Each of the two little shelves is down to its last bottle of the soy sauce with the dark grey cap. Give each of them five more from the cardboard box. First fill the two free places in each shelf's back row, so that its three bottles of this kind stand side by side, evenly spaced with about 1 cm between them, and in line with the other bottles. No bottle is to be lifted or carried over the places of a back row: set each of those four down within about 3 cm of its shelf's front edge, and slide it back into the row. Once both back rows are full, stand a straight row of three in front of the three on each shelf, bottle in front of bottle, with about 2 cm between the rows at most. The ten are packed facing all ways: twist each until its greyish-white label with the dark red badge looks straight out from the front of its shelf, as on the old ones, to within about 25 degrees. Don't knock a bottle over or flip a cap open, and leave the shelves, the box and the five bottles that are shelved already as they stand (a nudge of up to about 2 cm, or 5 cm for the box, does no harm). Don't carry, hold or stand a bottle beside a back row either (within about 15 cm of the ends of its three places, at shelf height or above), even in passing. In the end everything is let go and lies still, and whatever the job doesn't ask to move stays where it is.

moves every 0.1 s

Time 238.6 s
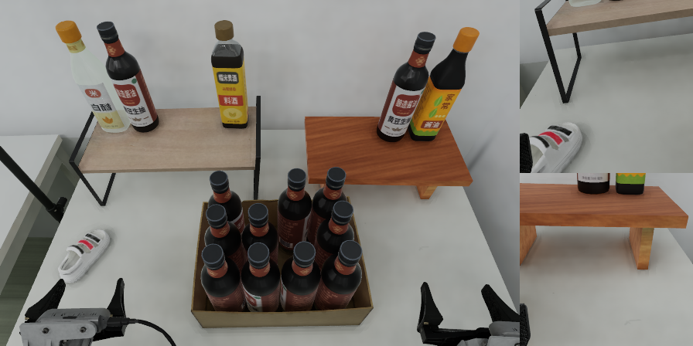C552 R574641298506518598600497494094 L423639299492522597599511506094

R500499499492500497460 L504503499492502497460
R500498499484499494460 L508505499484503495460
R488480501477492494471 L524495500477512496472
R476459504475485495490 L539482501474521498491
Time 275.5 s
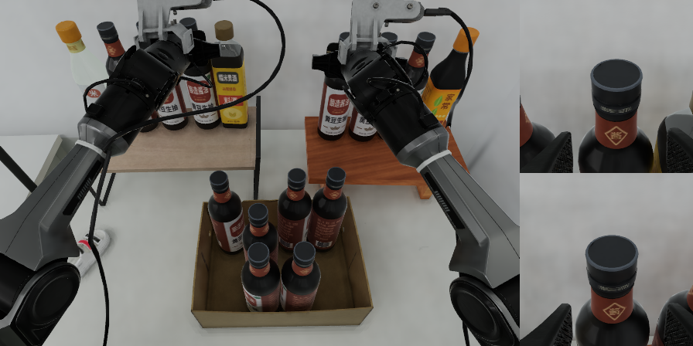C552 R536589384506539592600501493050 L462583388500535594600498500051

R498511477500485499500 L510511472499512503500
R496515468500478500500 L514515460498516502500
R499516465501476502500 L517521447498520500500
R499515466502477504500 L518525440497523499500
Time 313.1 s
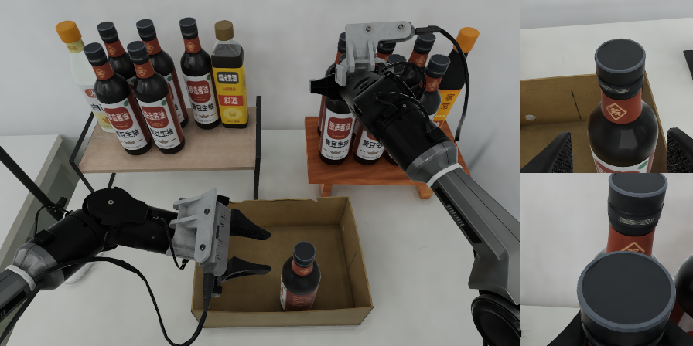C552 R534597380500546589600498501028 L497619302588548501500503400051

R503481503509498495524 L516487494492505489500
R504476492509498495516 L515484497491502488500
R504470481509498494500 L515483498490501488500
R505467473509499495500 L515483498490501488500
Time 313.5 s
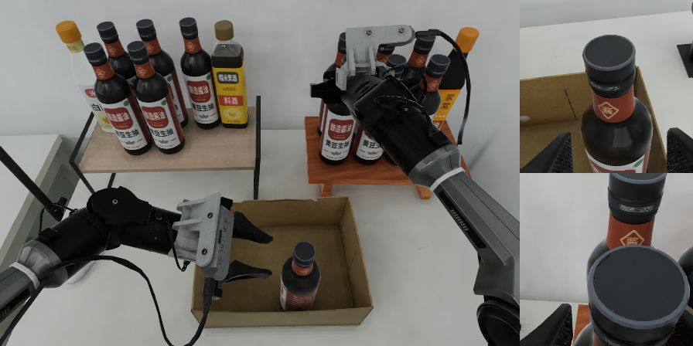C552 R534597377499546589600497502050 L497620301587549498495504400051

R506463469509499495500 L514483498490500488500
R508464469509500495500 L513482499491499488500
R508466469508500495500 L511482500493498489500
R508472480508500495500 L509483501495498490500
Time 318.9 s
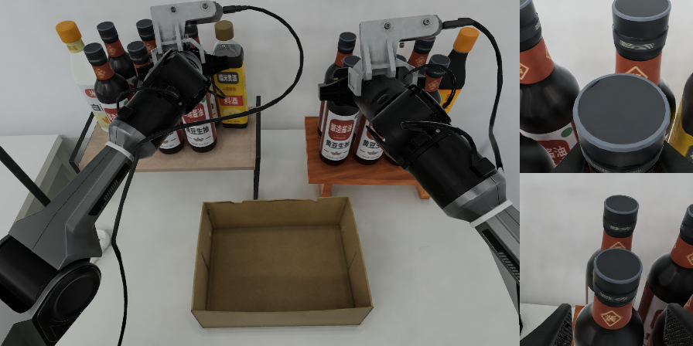C552 R535585366500539592600493502050 L461590384481545587598502520028

L497459503516504508525
L497457503516505508525
L498452492516504508517
L499447482516504509500
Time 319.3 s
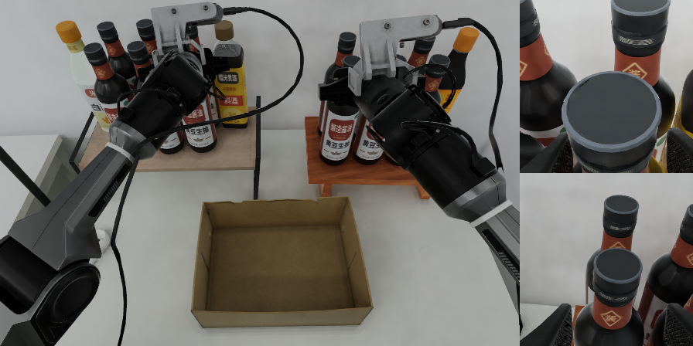C552 R535585366500539592600493502050 L462591383481546587598502520051

L500444474516503508500
L499440470516503507500
L497440469516502506500
L496442469516502507500
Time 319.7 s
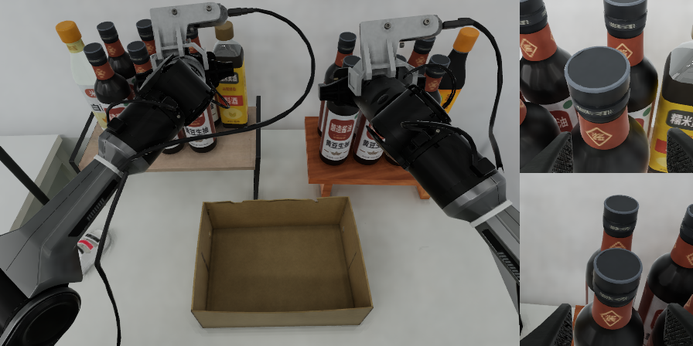C552 R535585366500539592600493502050 L465586373482547587598502519051

L494447480516502507500
L492452491517502507500
L491456499517502508500
L492458502517502508500
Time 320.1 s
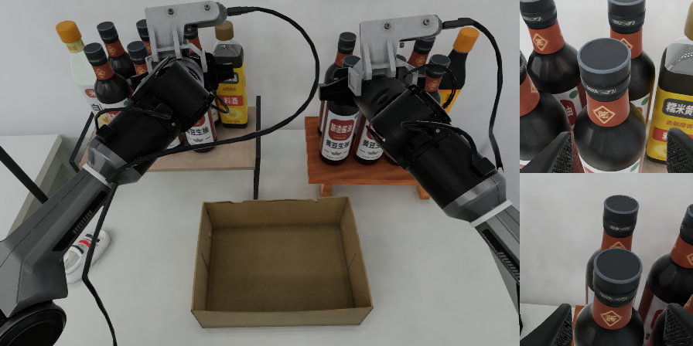C552 R535585366500539592600493502050 L465584369482547587598501520051

L492457502516502508500
L492457502516502508500
L493461503515502508500
L494467504513502507500
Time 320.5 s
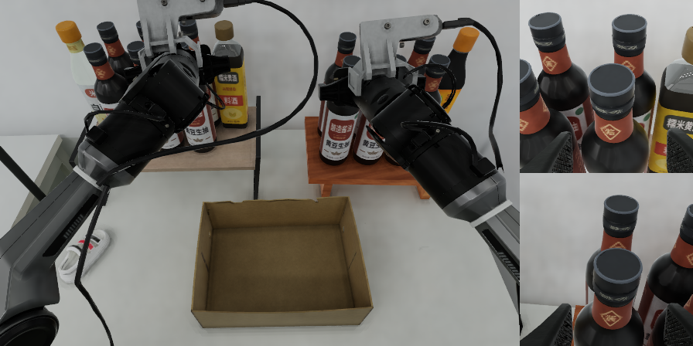C552 R535585366500539592600493502050 L464578368482540590598501519051

L496477504510501506500
L496485504507500506500
L497492503504500505500
L498497502502499503500
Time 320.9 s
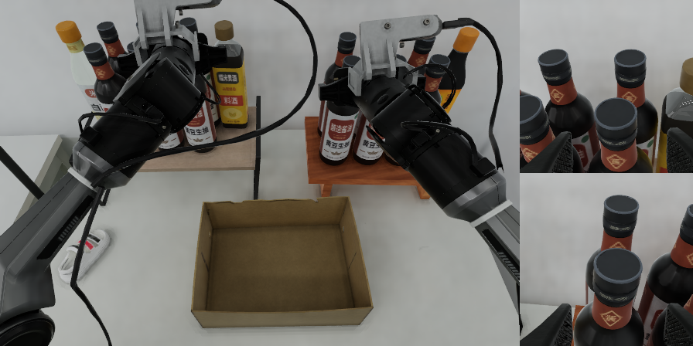C552 R535585366500539592600493502050 L464573369482533593598504518051

hold
L499502500
L500503500
L500503500
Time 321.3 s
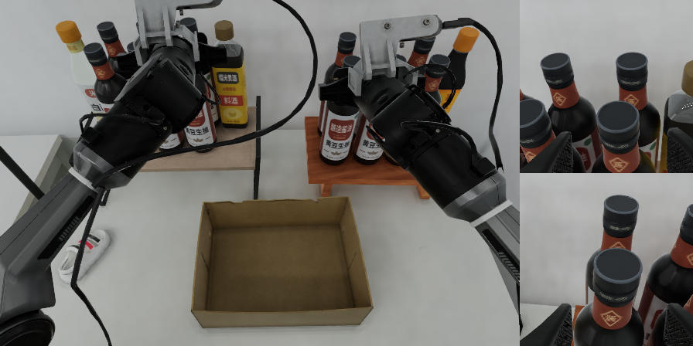C552 R535585366500539592600493502050 L463573370481532593598506518051

hold
hold
hold
hold
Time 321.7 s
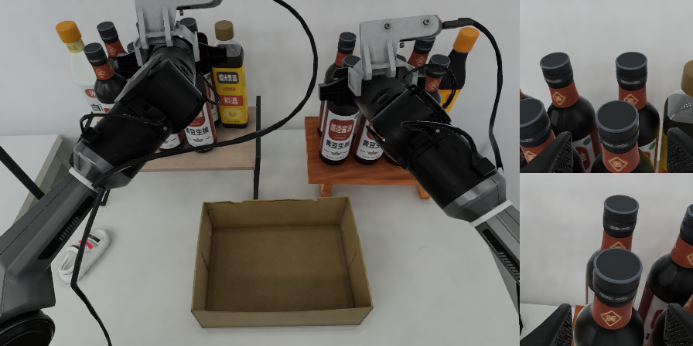C552 R535585366500539592600493502050 L463573370481532593598505518051

hold
hold
hold
hold
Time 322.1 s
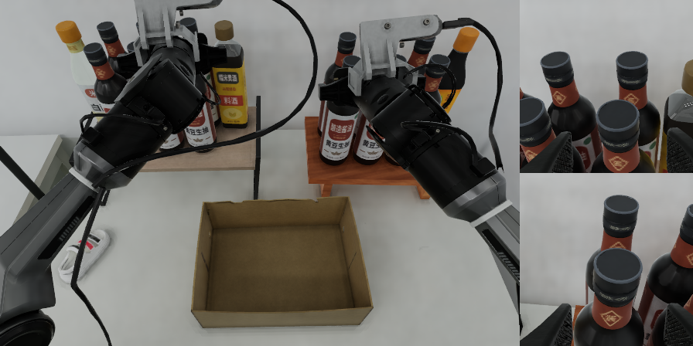C552 R535585366500539592600493502050 L463573369481532593598505518051

hold
hold
hold
hold
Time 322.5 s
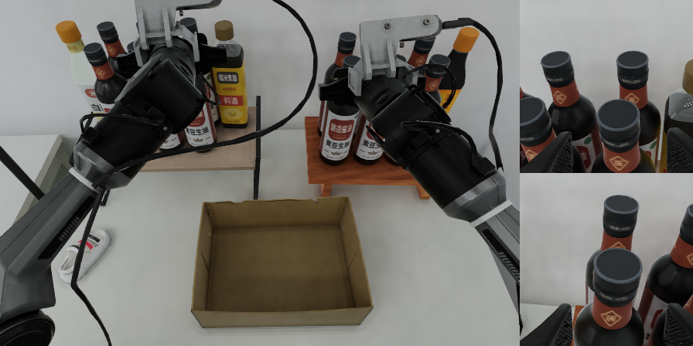C552 R535585366500539592600493502050 L463573369481532593598505518051

done
